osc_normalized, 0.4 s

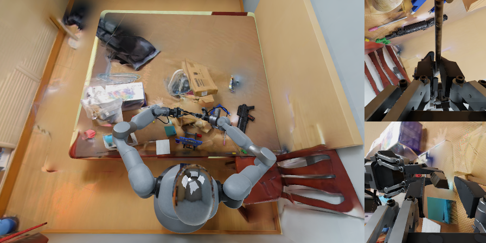R 553 -9 243, 36 80 -48, 24 -57 -78, 40. L 559 11 234, 16 -92 -36, 93 2 37, 12. Camera 68 44 1454, 32 2 -95, 8 -100 1

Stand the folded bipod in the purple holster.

[-0.001, -0.008, -0.002, 0.007, -0.012, 0.009, 1.00, 0.000, 0.000, 0.000, 0.000, 0.000, 0.000, 1.00]
